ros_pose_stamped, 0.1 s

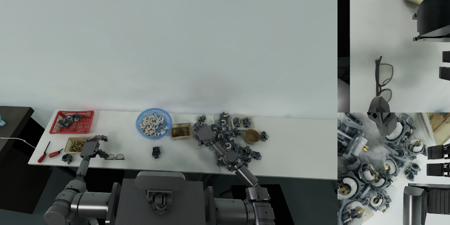R 557 -256 97, 43 -19 -88, -89 -22 -39, 68, tips -60 -54 144, -78 -132 144, -54 -150 141, -6 -90 64. L 395 452 90, 2 -46 -89, 88 42 -20, 108, tips -60 57 144, -85 177 130, -65 205 125, -11 105 33. Camera -96 -32 1284, 57 3 -82, 4 -100 0
right_pose: {position: {x: 0.5573, y: -0.2564, z: 0.0970}, orientation: {x: -0.744, y: 0.622, z: -0.233, w: 0.069}}
right_gripper: {position: 0.0682}
right_thumb: {thumb_x: -0.0604, thumb_y: -0.0537, thumb_z: 0.1444}
right_index: {index_x: -0.0784, index_y: -0.1322, index_z: 0.1435}
right_middle: {middle_x: -0.0538, middle_y: -0.1499, middle_z: 0.1412}
right_ring: {ring_x: -0.0056, ring_y: -0.0899, ring_z: 0.0638}
left_pose: {position: {x: 0.3952, y: 0.4522, z: 0.0903}, orientation: {x: 0.499, y: 0.834, z: -0.198, w: 0.129}}
left_gripper: {position: 0.1081}
left_thumb: {thumb_x: -0.0602, thumb_y: 0.0565, thumb_z: 0.1438}
left_index: {index_x: -0.0854, index_y: 0.1767, index_z: 0.1298}
left_middle: {middle_x: -0.0648, middle_y: 0.2046, middle_z: 0.1254}
left_ring: {ring_x: -0.0111, ring_y: 0.1049, ring_z: 0.0325}

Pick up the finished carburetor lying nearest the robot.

right_pose: {position: {x: 0.5583, y: -0.2554, z: 0.0837}, orientation: {x: -0.747, y: 0.619, z: -0.235, w: 0.055}}
right_gripper: {position: 0.0704}
right_thumb: {thumb_x: -0.0609, thumb_y: -0.0546, thumb_z: 0.1441}
right_index: {index_x: -0.0781, index_y: -0.1318, index_z: 0.1434}
right_middle: {middle_x: -0.0536, middle_y: -0.1495, middle_z: 0.1410}
left_pose: {position: {x: 0.3951, y: 0.4523, z: 0.0903}, orientation: {x: 0.499, y: 0.834, z: -0.198, w: 0.128}}
left_gripper: {position: 0.1115}
left_thumb: {thumb_x: -0.0603, thumb_y: 0.0567, thumb_z: 0.1438}
left_index: {index_x: -0.0851, index_y: 0.1763, index_z: 0.1298}
left_middle: {middle_x: -0.0646, middle_y: 0.2043, middle_z: 0.1255}
left_ring: {ring_x: -0.0111, ring_y: 0.1049, ring_z: 0.0323}
